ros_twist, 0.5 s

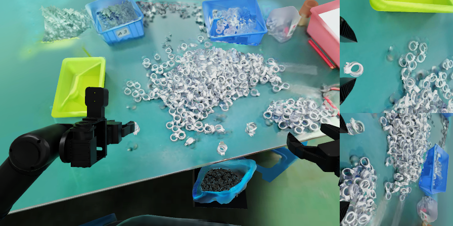R 373 -338 121, 80 21 -56, 27 -96 2, 94. L 395 218 96, 54 -4 -84, -6 -100 1, 56. Camera 150 0 698, 43 9 -90, 4 -100 -8

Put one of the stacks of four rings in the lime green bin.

right_twist: {linear: {x: 0.000, y: 0.000, z: 0.000}, angular: {x: 0.00, y: 0.00, z: 0.00}}
right_gripper: {position: 0.094}
left_twist: {linear: {x: 0.004, y: -0.034, z: -0.011}, angular: {x: -0.02, y: -0.02, z: 0.14}}
left_gripper: {position: 0.049}
